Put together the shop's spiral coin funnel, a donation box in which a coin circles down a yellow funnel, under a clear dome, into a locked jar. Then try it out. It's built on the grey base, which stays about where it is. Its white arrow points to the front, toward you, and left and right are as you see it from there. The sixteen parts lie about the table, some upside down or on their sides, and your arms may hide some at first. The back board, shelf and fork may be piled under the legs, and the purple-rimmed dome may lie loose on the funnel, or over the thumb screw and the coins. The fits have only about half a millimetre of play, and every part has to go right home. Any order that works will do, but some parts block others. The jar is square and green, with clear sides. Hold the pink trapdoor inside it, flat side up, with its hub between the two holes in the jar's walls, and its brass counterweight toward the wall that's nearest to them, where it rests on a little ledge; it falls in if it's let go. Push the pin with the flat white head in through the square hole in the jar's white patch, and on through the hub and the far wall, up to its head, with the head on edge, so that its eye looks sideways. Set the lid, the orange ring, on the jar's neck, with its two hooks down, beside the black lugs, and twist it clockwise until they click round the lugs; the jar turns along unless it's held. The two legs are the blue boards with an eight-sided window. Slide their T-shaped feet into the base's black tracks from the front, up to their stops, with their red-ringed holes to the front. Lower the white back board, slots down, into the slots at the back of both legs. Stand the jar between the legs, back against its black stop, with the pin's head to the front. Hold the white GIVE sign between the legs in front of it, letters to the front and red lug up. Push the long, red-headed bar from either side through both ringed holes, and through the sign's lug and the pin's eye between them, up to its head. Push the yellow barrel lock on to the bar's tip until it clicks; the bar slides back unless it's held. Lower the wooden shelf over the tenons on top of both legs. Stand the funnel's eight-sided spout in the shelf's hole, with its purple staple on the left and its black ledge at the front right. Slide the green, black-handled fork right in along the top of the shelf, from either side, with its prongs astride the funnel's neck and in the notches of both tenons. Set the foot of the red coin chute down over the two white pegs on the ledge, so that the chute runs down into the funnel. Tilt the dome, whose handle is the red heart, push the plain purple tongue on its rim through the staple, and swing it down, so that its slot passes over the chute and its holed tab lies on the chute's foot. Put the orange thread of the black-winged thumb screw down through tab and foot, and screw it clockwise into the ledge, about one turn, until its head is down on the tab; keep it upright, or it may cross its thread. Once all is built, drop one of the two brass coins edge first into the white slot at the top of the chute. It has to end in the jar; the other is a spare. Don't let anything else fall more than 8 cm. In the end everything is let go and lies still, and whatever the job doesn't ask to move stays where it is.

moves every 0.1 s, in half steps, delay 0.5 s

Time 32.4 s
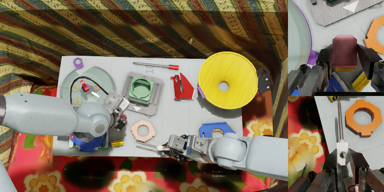C575 R514820288437576513528507596018e622697259 L478816318523595522576497436035e394685294

R459488512479552534490 L511446551526534518490e553426525
R449488517481550534490 L523450552533526525490
R439490532480552538490 L553466545528530517490
R432494541476556541490e454598478 L573480543519534508490
R430500547478552538490e447604467 L586506542500538496490e595486547
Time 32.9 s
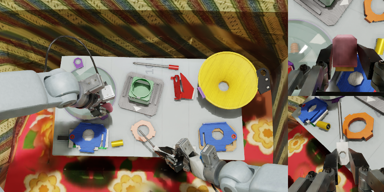C575 R508815287427558537564539566018e626707246 L468802325532595507534495406035e388668289

R434504547478548538490 L596526539485542485490e599510549
R450508541481536532490 L567532544485534487490
R461508534486526525490e458564458 L546530538485522489490
R469510533488524521490e459560448 L547528528485520489490
R467510529486524523490 L551526529485522489490
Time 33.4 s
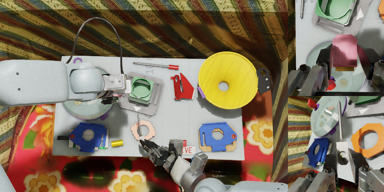C575 R493812296435544562568571521018e618724243 L481794335524595517505517402035e404658297

R480504518493512513490 L530514523491512493490
R495502507e491512487 L508504521e500518504
Re499504488 L501498508
L502498504
L500496504
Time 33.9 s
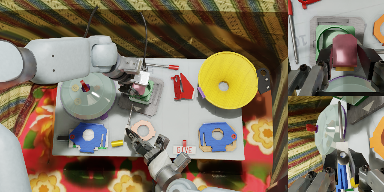C575 R481813306444539573549587491018e606742235 L498802339537593493477502403035e421664306

L500498504
L500498504
L500498504
L500498504
L500498504
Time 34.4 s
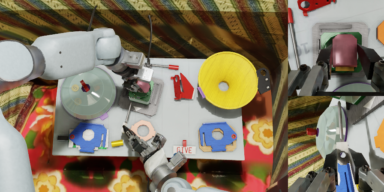C575 R480814307446538575545588488018e603746232 L501803342538592490474500403035e424669307

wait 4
R505500512 L500512500
R508500521 L498526502502500502490
R510500519e498506480 L500534500
R505500510e495510470 L500532498
R504504498 L500520500e494524501
L500516500e490524499
L504512500
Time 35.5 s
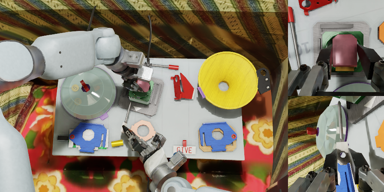C575 R479814308445539574545588488018e603746232 L501804342538592490475500403035e424670307

Re494510476 L502514500
Re491512471 L500514502
L502508502
L498506500
L494506503
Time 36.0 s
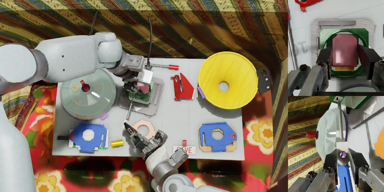C575 R481814310445538574546588488018e603747228 L501810342538592491474501403035e424675308

L492508501e488514497
Re492508485 L494506501e488512497
Re494506484
L504498500
hold
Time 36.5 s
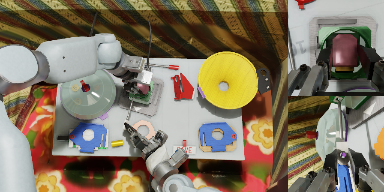C575 R481814310446539575546588488018e602748225 L500812343538592491475501403035e424677308

hold
hold
R500500504
R503500506
R503500512
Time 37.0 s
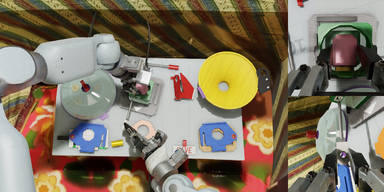C575 R481814310445538574545588488018e602749223 L499813343538592491475501403035e422679307

R506500516
R506500518502500502490e495504490
R506502518e495506486
R507504513502500502490
R505502514502500504490
R505502512501500506490
R505502512
R505502512500500504490
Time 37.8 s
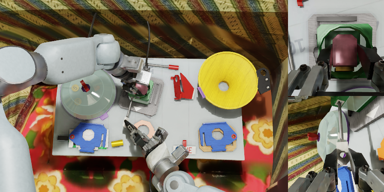C575 R481813313445538574545589488018e601749223 L499813343538592491475501403035e422679307

R504502516503500506490
R506502516
R503502514503500508490
R504502516503500514490
R505504514503502512490
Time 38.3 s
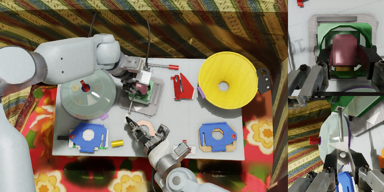C575 R482814315443535575541590489018e601749222 L499813343538592491475501403035e422679307

R505504514503502512490
R503504514503500514490
R505504514503500512490
R505504512503500512490
R503504512503500514490
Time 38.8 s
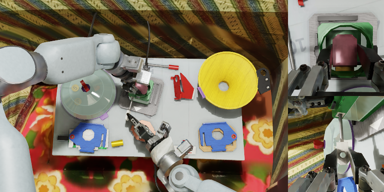C575 R483813319441528576534594491018e600750222 L499813343538592491475501403035e422679307

R503504514503500512490
R505504514503500512490
R505504514503500514490
R503504512503500512490e479512494
R506504516503500512490e478514496
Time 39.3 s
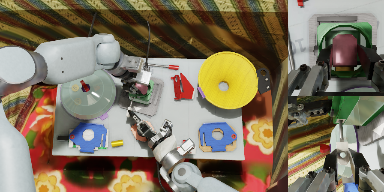C575 R484813322438519577522597494018e597752221 L499813343538592491475501403035e422679307

R506504516505500514490
R506504516503502512490
R506504518503502510490
R506502516503500510490
R505502512
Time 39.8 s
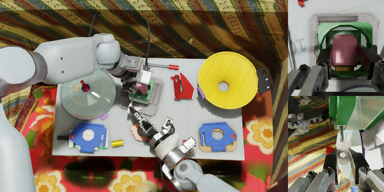C575 R484813324436509577511599497018e593755221 L499813343538592491475501403035e422679307

R505502512
R503502512
R504500516
R503500514
R505502514
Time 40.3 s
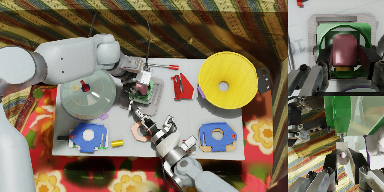C575 R485813327436500577500600500018e589757222 L499813343538592491475501403035e422679307

R505502514
R503502512
R503500510
R503500506
R503500506
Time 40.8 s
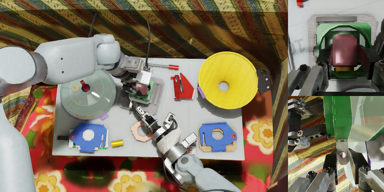C575 R486813330436500577500600500018e588757223 L499813343538592491475501403035e422679307

R503502506
R503502506
R503500506
R500500500
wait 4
R502500502
R504500504
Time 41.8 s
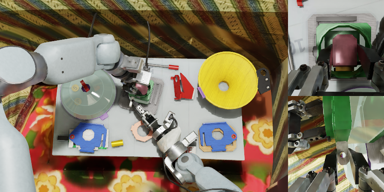C575 R486813331436500577500600500018e588757224 L499813343538592491475501403035e422679307

R504500504
R504500504
R504500504
R504500504
R504500504
R504500504
R504500504
R504500504
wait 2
R502500502498500500514 L500500500500500500514
R502500502498500500513 L500500500500500500505
R500500500500500500511
R493500493
R491500491
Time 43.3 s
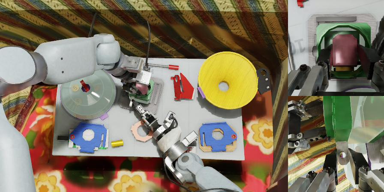C575 R486813331436500577500600500018e588757224 L500813343538592491475501403035e422679307

R491502491
R491502491
R491502491
R491502491
R491502491
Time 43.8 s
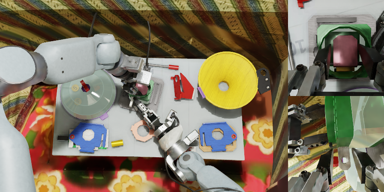C575 R487813332437500577500600500030e588757224 L500813343538592491474501403040e422679307

R493502493
R493502495
R496500496
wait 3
R512496483 L500484500
R523492470 L500470500
R529494467 L500466500
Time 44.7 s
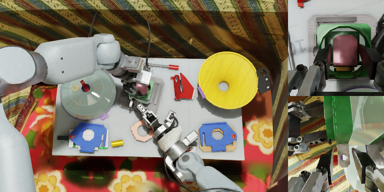C575 R487813331436500577500600500030e589757224 L500813343538592491475501403040e422678307

R524468474 L502460500
R522444476 L504452498
R515456487 L506464501
R504478496 L504486500
R500496502
R504500504
R504500504
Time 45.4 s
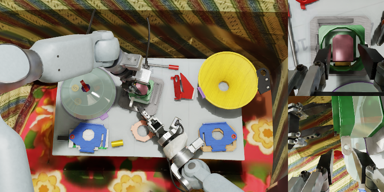C575 R492809325436501577501600499030e594754219 L499806342537592491475501403040e420674307

R504500504
R504500504
R504500502
hold
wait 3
Le480522496
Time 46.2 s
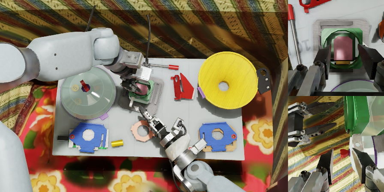C575 R492805323436500577500600500030e598752217 L499803343538592491475501403040e419672306

Le461544490
Le454556486
L508498499e460560486
L508498499e464562483
L506500499e468564481
L506500499e472566479
L506500499e476568478
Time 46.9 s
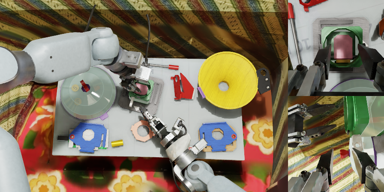C575 R493805323436500577500600500030e598752217 L499803343537592491474501403040e414677305

L506498499e480568476
L504500500e484570475
L506500499e489570473
L506500499e495570472
L504500500e499570472
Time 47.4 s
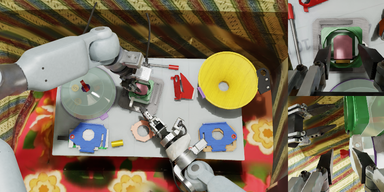C575 R493805323436500577500600500030e598752217 L499803343537592491474501403040e406693300

Le503570470
L504500500e509568469
L508500497e515568470
L508500497e521566470
L508500497e525564469
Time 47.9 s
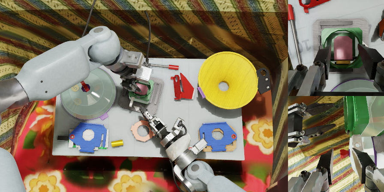C575 R493805323436500577500600500030e598752217 L499803343537592491474501404040e403710294

L510498499e531564469
L508500499e535560468
L508500497
L506502497
hold
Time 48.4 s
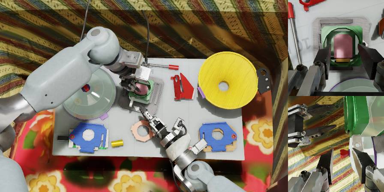C575 R493805323436500577500600500030e598752217 L498803343537593491474501403040e405726286

hold
hold
R500490496504486476500 L490490497506482479500
R499482490507472449500 L475478492510464461500
R501462494510466441500 L448478483511452453500
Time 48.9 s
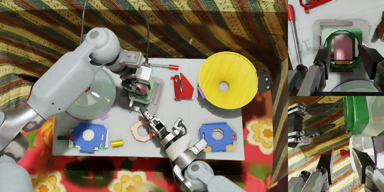C575 R493805323436500577500600500030e599750218 L499803343538592491475501403040e408736279

R489456489509464443500 L454472476513452448500e411536330
R486458483506464441500 L429480469513456452521e419516323
R489456485508464439500e536448539 L410488464512460459521
R488454481510456433500e523458550 L400514459507472471516
R492454483511450427500 L395536458502484484500
R497460488512454437500 L433528476499492494500
R492474483509458451500 L471516493
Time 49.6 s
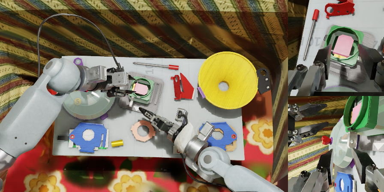C575 R494804320426531560545589509030e613737226 L490797341568571518512514402043e392743251

R496498478503464468540
R502506480500468480540
R512532477497468494540e512456539
R514546477496468504529e515450533
R532568479505460491517
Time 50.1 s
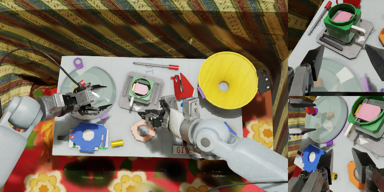C575 R495798315439570536579548539030e618727241 L470800334575557534532514406061e381740224

R526572479512450483508
R514566481522444474500
R513560489531442465500e470464579
R509552489533444465500e464456586
R507548491533444467500
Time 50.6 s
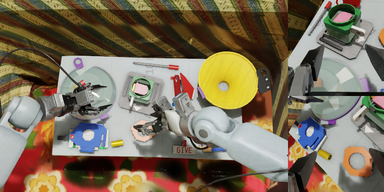C575 R497804308437576518566540563083e617720252 L470800334575556534532514406061e381740224

R507530491518468480500
R501510494503492494500
hold
hold
hold
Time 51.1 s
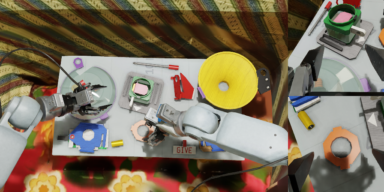C575 R502819305453588510532507594088e612713265 L470800334575556534532514406061e381740224

R498506502
R496512502
R494514501e486484523
R494514501e483478530
R496514504
R498514502
R496514500
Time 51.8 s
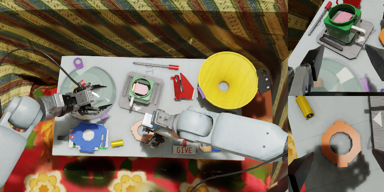C575 R502822305457590510525501597088e609712270 L470800334575556534532514406061e381740224

R494516501e481482528
R494514501e479476532
R499514506
R498516504
R496514502
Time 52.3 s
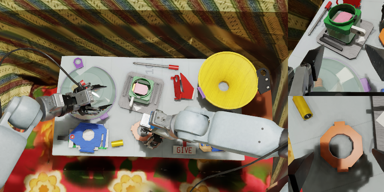C575 R501825305457590510525501597088e606710274 L470800334575556534532514406061e381740224

R496514500e480486524
R494516501e477482528
R498514504
R502508504
hold
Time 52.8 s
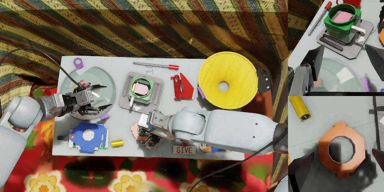C575 R499828305457590510525501597088e603708278 L470800334575556534532514406061e381740224

hold
hold
R500502500500500500470
R500500500500500500470
R500500500500500500478
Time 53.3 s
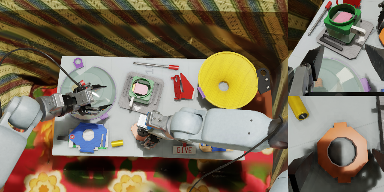C575 R498830305457590510525501597088e600706281 L470800334575556534532514406061e381740224

R500500500500500500485e495490509
R500500500500500500485e495490509
R500500500500498500485
hold
hold
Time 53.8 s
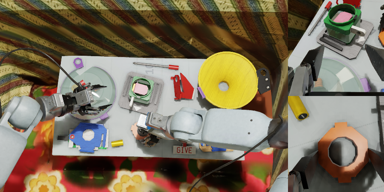C575 R498830305457590510525501597073e600706282 L470800334575556534532514406061e381740224

hold
hold
R500476502
R500452502
R499434510502510502490
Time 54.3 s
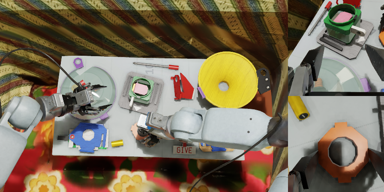C575 R498830305457590510524501597073e599705283 L470800334575556534532514406061e381740224

R498430518502518502490
R496426539502534504490e518470494
R492422561505550506490e512478497
R492428581509558507490
R493438589507562507490
R493458589505562508490e477522512
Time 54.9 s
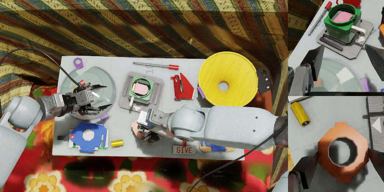C575 R499822307457590512529500596073e602701282 L470800334575556534532514406061e381740224

R489472590507560507490e462528522
R494500579507558505490
R495518569505558506490
R497518534500534504490
R499506510500510502490
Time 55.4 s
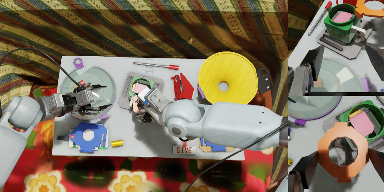C575 R498805325466587536571499570073e603701281 L470800334575556534532514406061e381740224

R504500502
hold
hold
hold
hold
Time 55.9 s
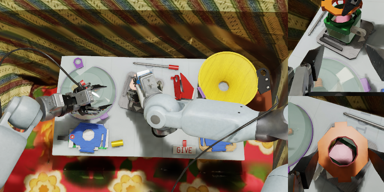C575 R495805341480584550593501536073e593710285 L470800334575556534532514406061e381740224

hold
hold
R500508500
R500516500498500502490
R500518500
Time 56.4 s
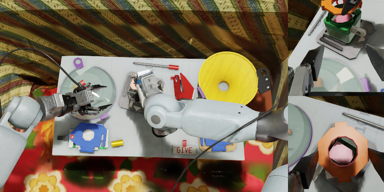C575 R496806341480584551594501535073e594710284 L470800334575556534532514406061e381740224

R502514500
R502512500
R500512498
R498510500
R496508502
R496506504
R497504506
